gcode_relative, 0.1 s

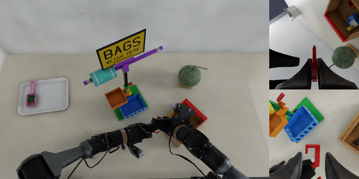R 235 -131 248, 53 28 -80, -18 -88 -43, 31. L 224 -96 213, 32 -90 -29, 40 40 -82, 7. Camera -2 -7 1046, 43 -1 -90, -2 -100 0

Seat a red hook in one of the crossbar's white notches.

T1 G91 G1 X-1.8 Y-0.8 Z2.2 A0.0 B0.0 C0.0 S31.1
T2 G91 G1 X0.0 Y0.0 Z0.0 A0.0 B0.0 C0.0 S0.0
